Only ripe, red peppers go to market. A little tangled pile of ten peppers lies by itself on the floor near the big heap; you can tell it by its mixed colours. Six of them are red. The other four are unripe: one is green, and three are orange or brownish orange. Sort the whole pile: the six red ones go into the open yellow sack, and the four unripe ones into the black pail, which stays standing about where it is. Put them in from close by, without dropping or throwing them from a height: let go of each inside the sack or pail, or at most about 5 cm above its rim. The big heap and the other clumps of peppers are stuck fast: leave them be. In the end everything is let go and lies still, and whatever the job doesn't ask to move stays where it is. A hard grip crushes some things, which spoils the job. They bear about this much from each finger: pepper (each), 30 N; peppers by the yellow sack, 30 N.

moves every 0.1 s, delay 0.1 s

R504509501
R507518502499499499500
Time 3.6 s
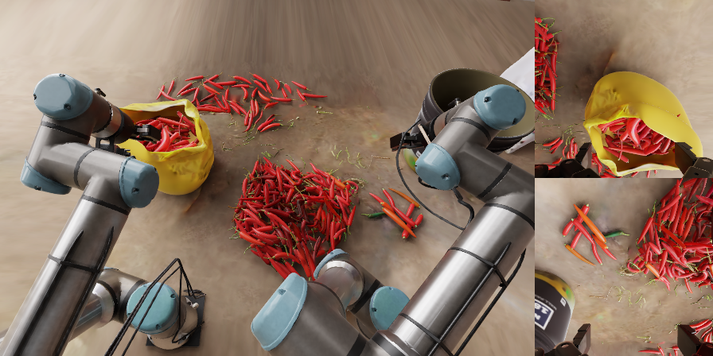C555 R599655383499589546400499499088 L419654383499588548400500500087

R516541505493491496500
R524561508487484493500
R532582510478474490500
R538596512472465488500
R540602512468460489500
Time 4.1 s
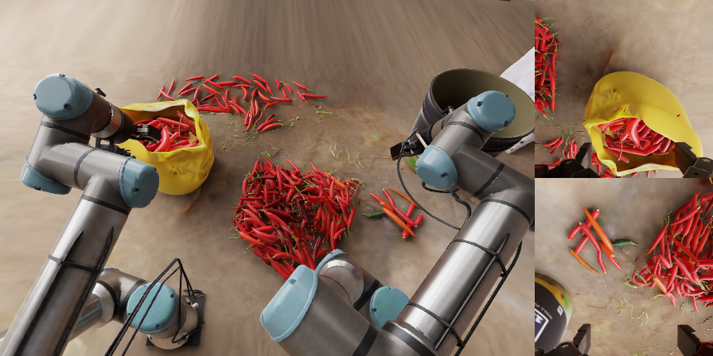C555 R604668384499593537401504488088 L419654383499588548400500500087

R540604512467457490500
R536595510472463493500
R532585509477470496500
R525566507485480498500
R519551505490488499500
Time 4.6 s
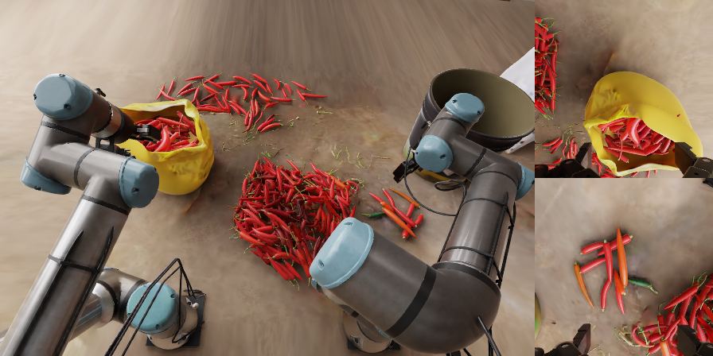C555 R616697388499600507414503450088 L419654383499588548400500500087

R512533503495493499500
R507520502497497500500
R503511501
R501505501
R501503500
